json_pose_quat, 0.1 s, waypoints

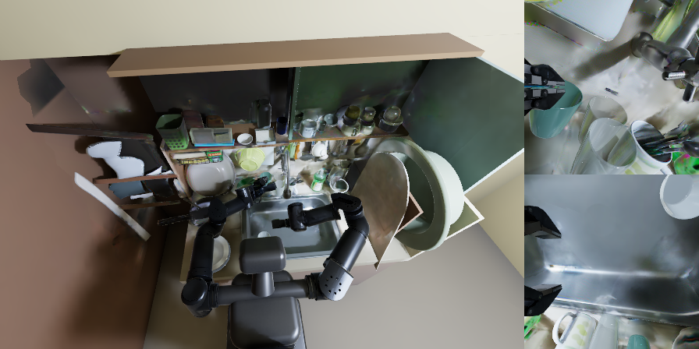R 436 -215 192, 54 -10 -83, 84 7 54, 62. L 719 -68 246, 83 -41 -37, -51 -33 -79, 4. Camera -126 0 1343, 63 -3 -78, -7 -100 -1
{"right": {"position": [0.436, -0.215, 0.192], "rotation": [0.240, 0.665, 0.689, 0.159], "gripper": 0.062}, "left": {"position": [0.719, -0.068, 0.246], "rotation": [0.157, -0.611, 0.558, -0.539], "gripper": 0.004}}

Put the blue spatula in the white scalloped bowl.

{"right": {"rotation": [0.241, 0.665, 0.689, 0.158]}, "left": {"position": [0.717, -0.067, 0.262], "rotation": [0.154, -0.614, 0.557, -0.538], "gripper": 0.000}}
